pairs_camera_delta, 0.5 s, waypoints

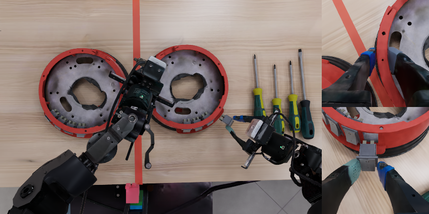R 184 43 749, -69 -39 61, 53 -85 5, 24. L -29 -91 742, 18 -63 76, 89 43 15, 13. Camera 808, 4 0 -100

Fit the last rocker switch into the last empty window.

R: position x=-8 y=-5 z=+1 rotation rx=-0.6 ry=-0.6 rz=+0.5 grip=-24 | L: position x=+9 y=+12 z=+8 rotation rx=-2.5 ry=+0.7 rz=+1.4 grip=-13
